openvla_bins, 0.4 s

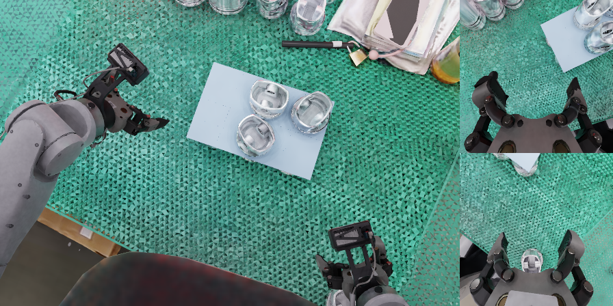R 219 184 945, -14 -41 90, 97 -23 4, 107. L -167 -105 960, 47 -34 82, 72 69 -13, 120. Camera 1075, 0 -19 -98

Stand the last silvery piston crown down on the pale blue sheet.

141 206 123 125 131 137 228 128 128 128 128 128 128 255
